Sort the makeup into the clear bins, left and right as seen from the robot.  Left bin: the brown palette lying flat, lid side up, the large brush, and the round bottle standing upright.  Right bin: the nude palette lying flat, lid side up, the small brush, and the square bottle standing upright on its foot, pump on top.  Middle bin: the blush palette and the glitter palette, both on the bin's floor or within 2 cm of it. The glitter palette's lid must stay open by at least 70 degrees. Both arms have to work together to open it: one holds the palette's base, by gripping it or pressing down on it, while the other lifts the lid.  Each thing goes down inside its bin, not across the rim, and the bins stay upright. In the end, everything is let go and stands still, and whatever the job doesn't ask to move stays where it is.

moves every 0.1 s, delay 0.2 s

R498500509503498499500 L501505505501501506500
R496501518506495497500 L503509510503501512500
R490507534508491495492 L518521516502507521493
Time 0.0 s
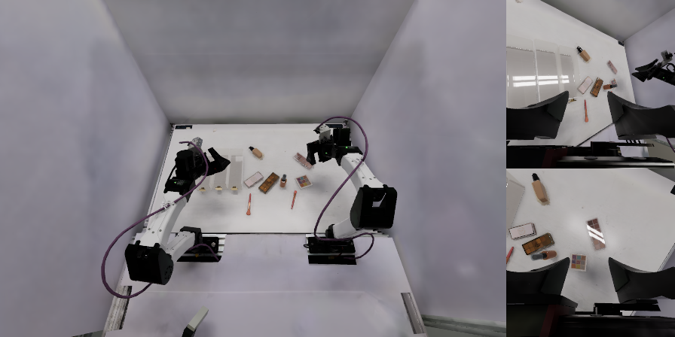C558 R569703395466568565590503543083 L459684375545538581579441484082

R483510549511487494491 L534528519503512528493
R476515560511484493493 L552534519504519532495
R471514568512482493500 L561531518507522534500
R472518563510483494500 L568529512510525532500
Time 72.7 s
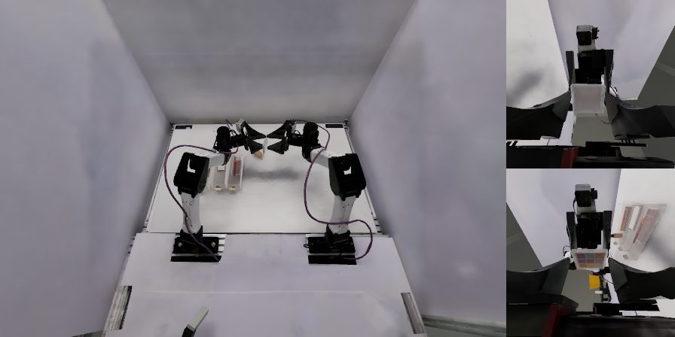C558 R511684404404505528505600500077 L509684405596496526497400499070

R500499499500500501460
R500499499500500501460
R500499500501500500460
hold
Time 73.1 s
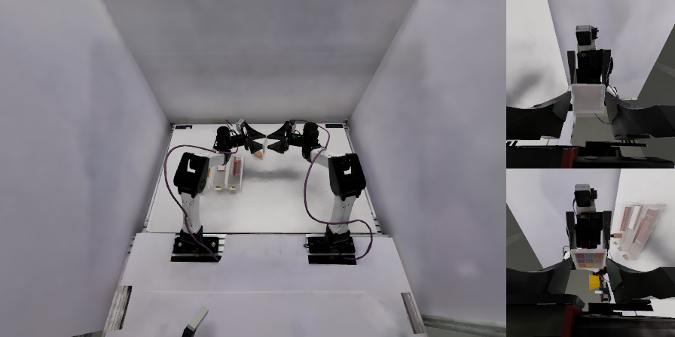C558 R511684404404505528505600500071 L509684406596496526496400499070

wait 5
R501499502501503501490 L500499502500498500490
R501498504502505501490 L499499505501496499490
R503497505502508501490 L497498507501492499490
R504496507502511501490 L496498508501489499490
R507496506502514501490 L494498507500486499490
R508493505502517501490 L492495506500484498490
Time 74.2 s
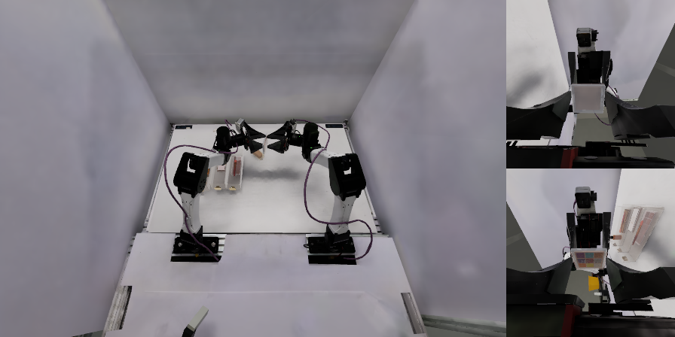C558 R512684405405504530505600501071 L508684406596496528497400498070

R509489502503519501490 L491492504501483498490
R510486500504520501490 L491488502502483498490
R511486499504519501490 L491487501503483498490
R512487499504519501490 L490489500503482499490
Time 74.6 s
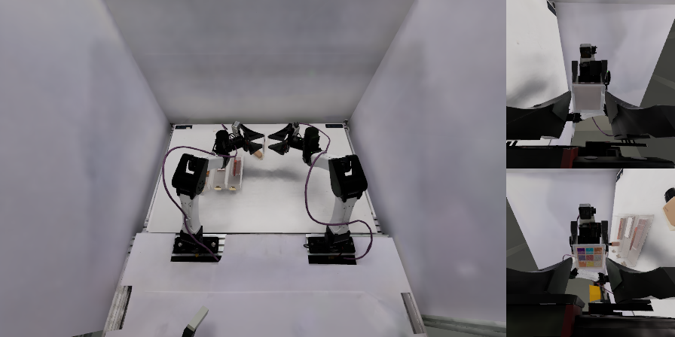C558 R514686406410504544504600499071 L506686409590497543497400500070

R512488499504519501490 L490490500503482499490
R513489498504520501490 L489491500502482499490
R513489498504520500490 L489490500503482499490
R514489498504520500490 L488491499503482499490
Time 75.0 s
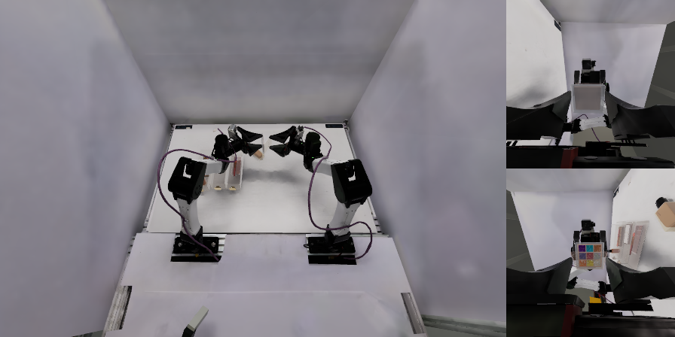C558 R515686405417504556504600499071 L504686408583498556497400501070

R514490498504520500490 L487491500503482499490
R514491498504520500490 L487492500503483499490
R515491499504521500490 L487493501503482499490
R517491499504521500490 L485493501503481499490
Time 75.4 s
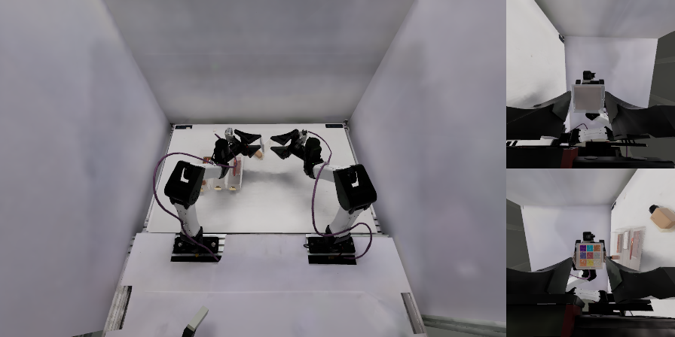C558 R517685404427503568503600499071 L501686407574498567497400501070

R518491499503522500490 L485493500502480499490
R518492498503522500490 L484493500502480499490
R518492498503522500490 L483494500502479499490
R519494498503523500490 L483495500502479500490
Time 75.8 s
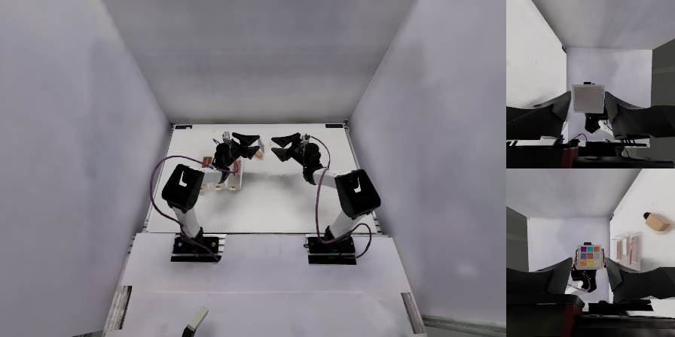C558 R518685402436503577503600499071 L500686406565499576497400501070

R519494498503522500490 L483496499502479500490
R519494496503522499490 L483496499502480500490
R518494495503520499490 L484496497502482500490
R516495494503519499490 L486496496502484500490
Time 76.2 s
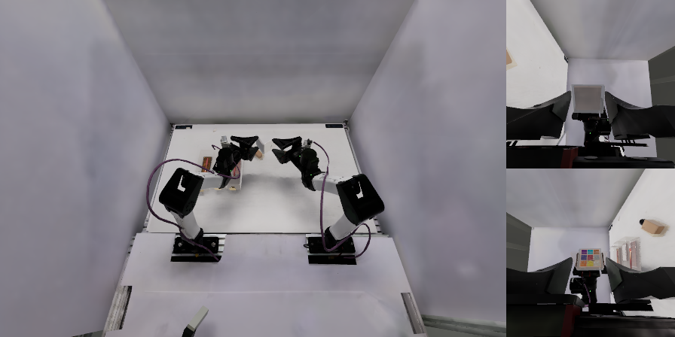C558 R520685400449502586503600499071 L498685405552499586497400501070

R513496494502515499490 L489497496502487500490
R511496494502512499490 L492497495502489500490
R508497493502508499490 L496497494502494501490
R504497491502504499490 L499497493502497501490
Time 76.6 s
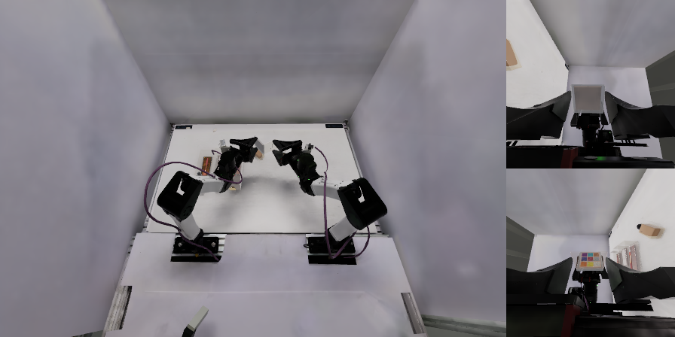C558 R520685398459502591503600500071 L496685403542499591496400501070

R504497493502503499490 L499497494
R504497494 L499498495
R504497494 L499498495
R504497494 L499498495
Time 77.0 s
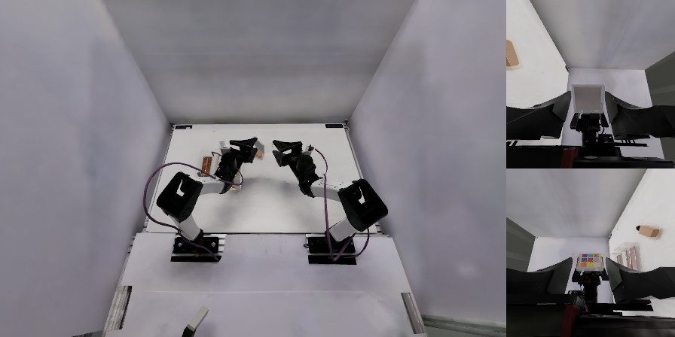C558 R520684398462501593503600500071 L496685402539499592497400500070

R504497494 L500498495
R504497495 L499498496
R502497497 L498498498
R501498500 L497499500
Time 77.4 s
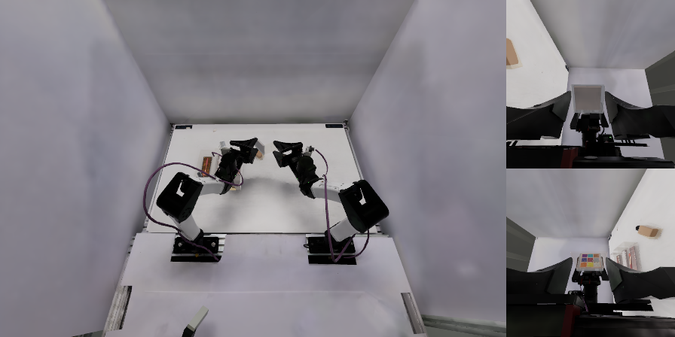C558 R521684396463501593503600500071 L497685402540499592497400500070

L497500501
R501501501 L498501501
R502501501 L498502501
R502502501 L498502501
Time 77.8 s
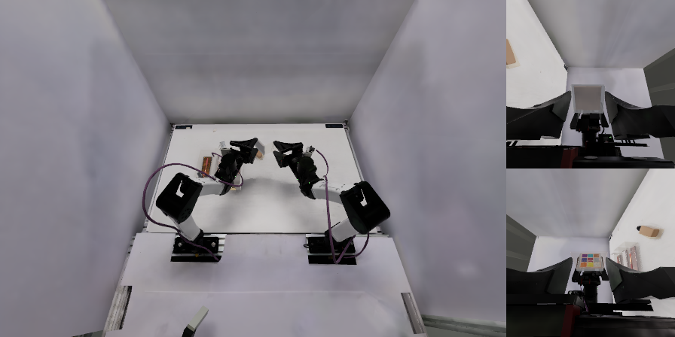C558 R521683396463500593504600502071 L497684401540497592496400499070

R501502501 L498502501
R501502501 L498502501
R501502501 L499502501
R501502501 L499502501
R501502501 L500502500
R501502501 L500502500
L500502500
L500502501
R500502500 L500502501
L500502500
L501502500
L501502500
L501502500
L500502501499500501514
L500502501499500501513
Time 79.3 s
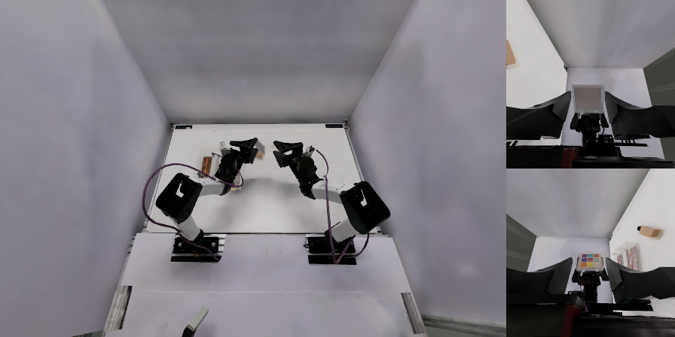C558 R521683396463500593504600502071 L496684401539497592496400498070

L500502500499500501512
R498500499 L502499499499501497500
R496497498500497502490 L503496498499502494500
R496496498500497503490 L503495498499502494500
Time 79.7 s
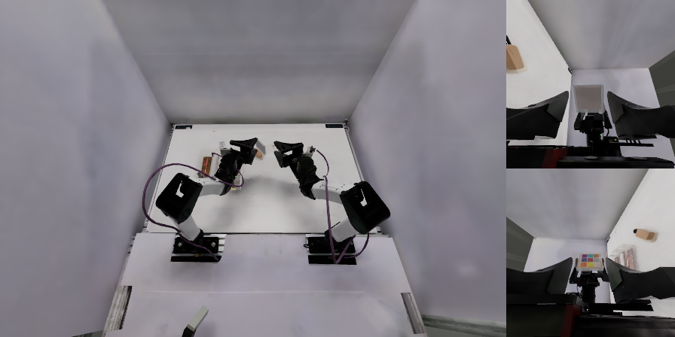C558 R522684396466501594507600501071 L496686401538499593503400498082

R496496498500497503490 L502495498499502494500
R496496498500497503490 L499497493499502495500
R497496499500498502490 L496500487499501497500
R490500497501495496490 L485520474494500510500
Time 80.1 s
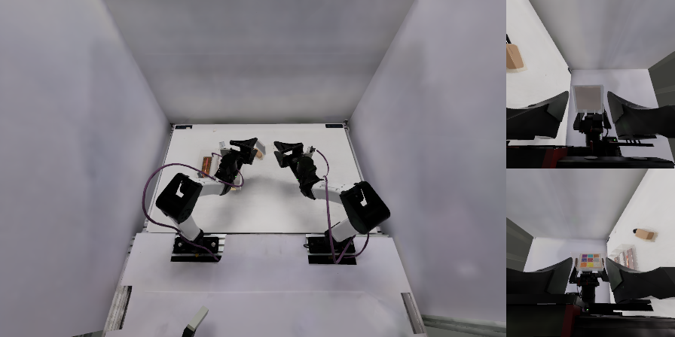C558 R522685396465501594507600501071 L496686401537499593501400499082

R485504496502492489490 L476536465490499522500
R468510492507482473490 L464546460485498536500
R454513489512473459490 L455553461482499546500
R444509490518468455490 L449548465481500550500
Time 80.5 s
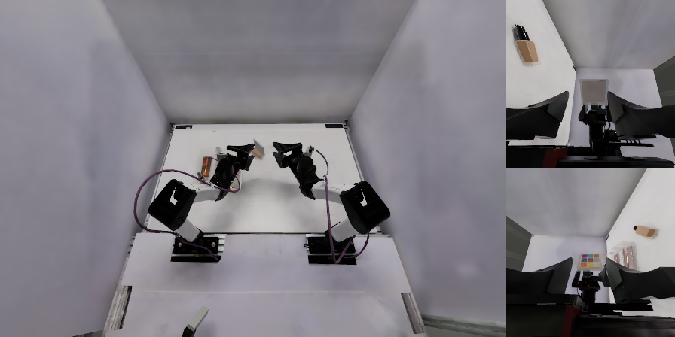C558 R520686395461503592510600501071 L491690394537507593508400504082

R440508489520466456490 L444547466479501552500
R441513488521466459490 L441541467478503552500
R442516487522465460490 L441530467478506551500
R442513488525465464490 L440516465478511550500
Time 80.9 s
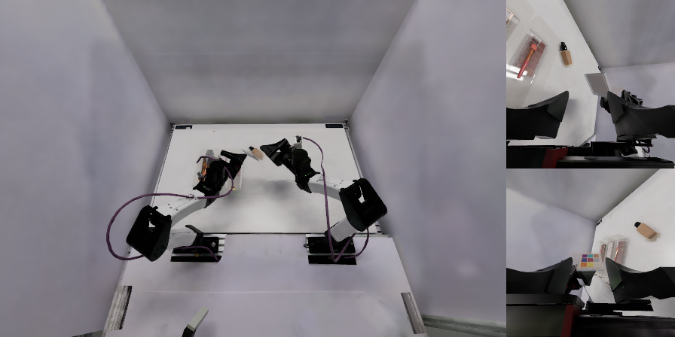C558 R508685393442507581537591519071 L479694384531526591538409513082

R442510488527464467490 L439510461477515549500
R443510487528464471490 L438510457473520547500
R444510487529463473490 L438510455470523545500
R444510487531463476490 L438507457468527541500
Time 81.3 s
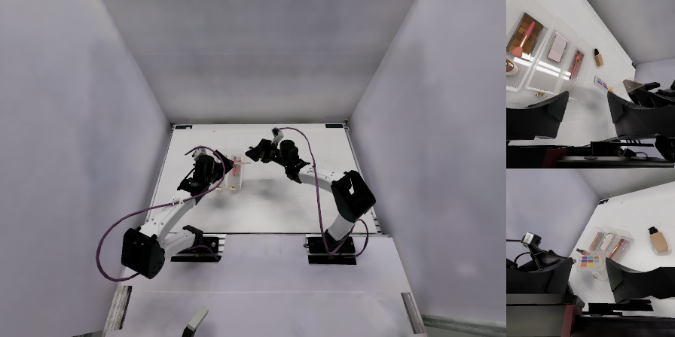C558 R489687391420515559553565554071 L459695376515553584576440524082

R444509487531462479490 L439505459467530537500
R446510486532462483490 L439504464467531531500
R447511485531462485490 L439503468467531525500
R447510486530464489490 L441502476470526518500
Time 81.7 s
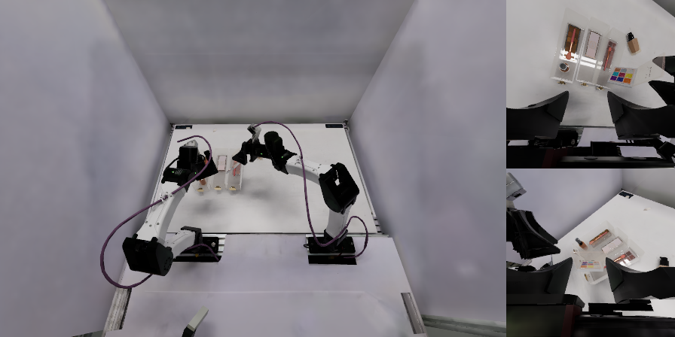C558 R473688389408520534539536585071 L439693368503574567595478520082

R446508488528466492490 L444500483474521512500
R454505494519477496490 L457501494482511506500
R464504500511487499490 L468500504490501502500
R480505500504494499490 L485500505495500500500
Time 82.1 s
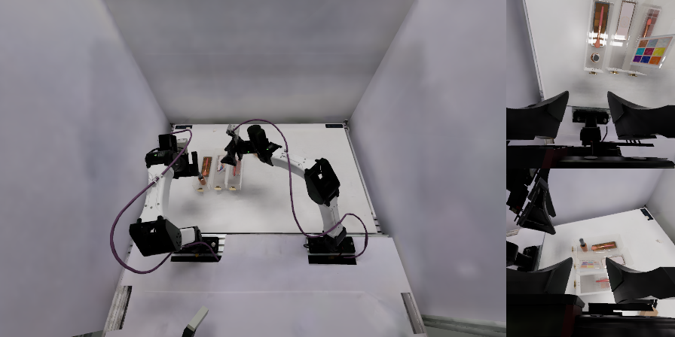C558 R458688388403522512515511598071 L420692365497588548600498510082

R490504500502497499490 L495499504
R494503498 L499498502
R495502497 L500498502
R495502497 L501498502
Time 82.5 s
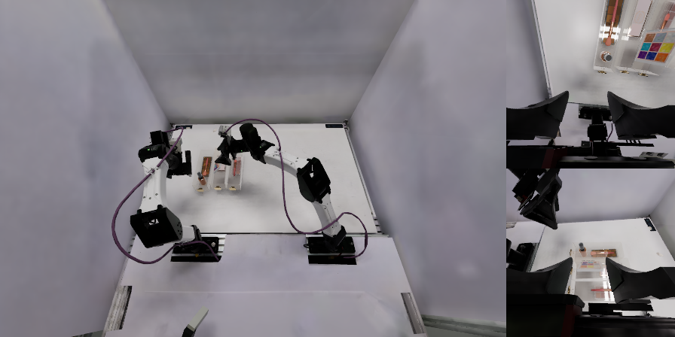C558 R450689388403522505505503600071 L412693365495591542599501510082

R495501497 L501498502
R495502497
R495502497
R497503498 L501501498
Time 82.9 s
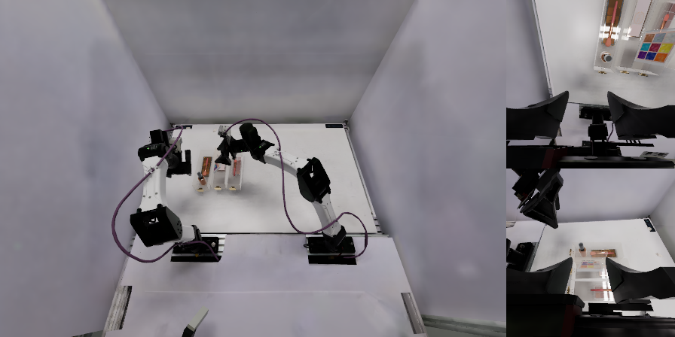C558 R450688388403522504505502600071 L412692366495591541600501509082

R499503499
hold
hold
hold
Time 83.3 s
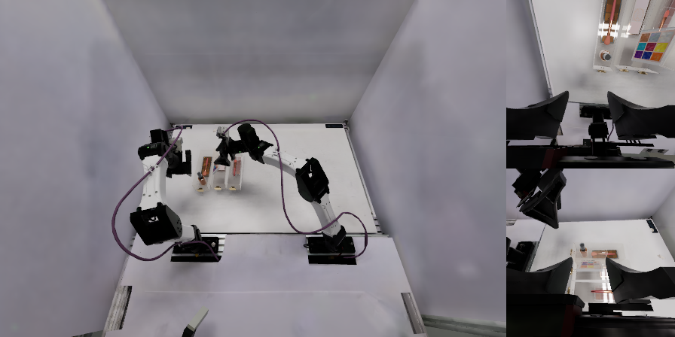C558 R449689387403523503503501600071 L413692366496592540600500508082

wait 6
R499498502502501502490
R497496504504502504490
R495503503505501506490
R494511503506502506490
R496529501504501504490
R496541500503501503490
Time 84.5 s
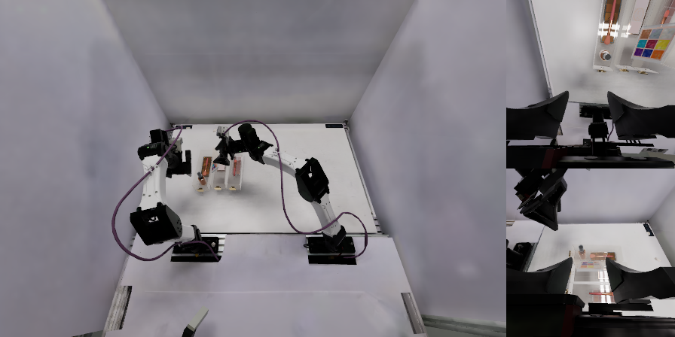C558 R448688388402519503503498600071 L412692365497592540600500508082

R498547499501501501490
R500551498499500500490
R504546497
R508537497500500500490
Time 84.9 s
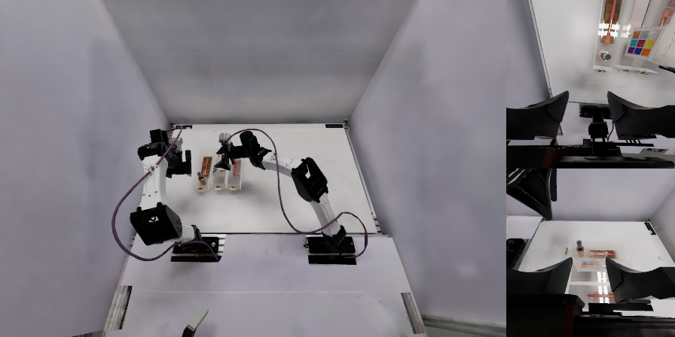C558 R448699388402518504503496600071 L412692365497592540600500508082

R510531497500500500490
R511528499500501500490
R509526499499501499490
R509528500
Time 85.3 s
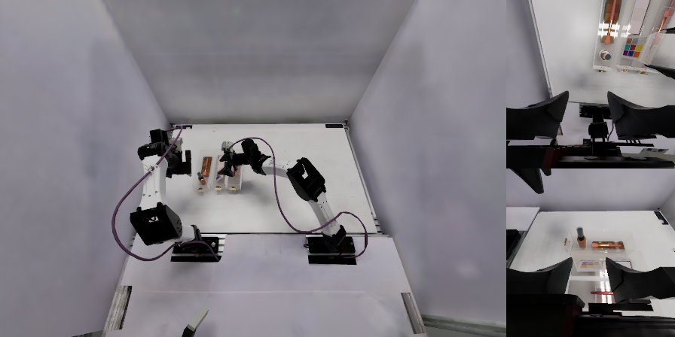C558 R450711386402520503502498600071 L412692365497592540600500508082

R508526501497501498490
R508526500497501497490
R507522500497501497490
R506518500497501497490
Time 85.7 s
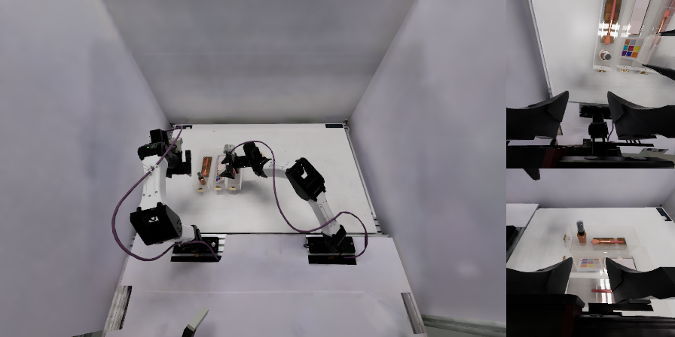C558 R452715386402520503503499600071 L412692365497592540600500508082

R505515500498501498490
R505514500498501498490
R505514500498501498514
R505514500498501498512
